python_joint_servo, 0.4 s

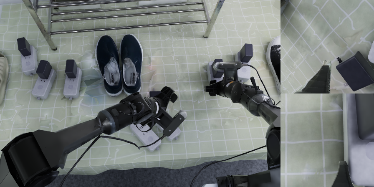R joints -5 93 -39 14 9 -14, 350 -321 32, 49 -3 -87, -5 -100 0, 51. L joints -58 107 -78 6 34 76, 259 -100 104, 31 -40 -86, -55 66 -51, 78. Camera -3 -6 854, 39 -2 -92, -7 -100 0
right.servo_j([-0.089, 1.626, -0.689, 0.242, 0.159, -0.244])
right.gripper.move(0.051)
left.servo_j([-1.007, 1.861, -1.366, 0.113, 0.600, 1.325])
left.gripper.move(0.078)

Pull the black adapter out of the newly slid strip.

right.servo_j([0.036, 1.458, -0.480, 0.246, 0.139, -0.231])
right.gripper.move(0.048)
left.servo_j([-1.020, 1.789, -1.215, 0.042, 0.390, 1.134])
